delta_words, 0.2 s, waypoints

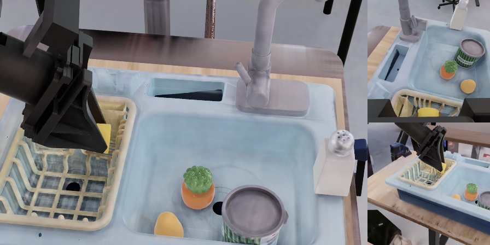R -100 513 438, 82 58 4, 11 -8 -99, 29. Camera 603, 0 75 66, 100 0 0

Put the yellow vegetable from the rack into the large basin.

R right 2 up 39 near 4 tipnear 11 ccw 12 tipleft 14 close 10
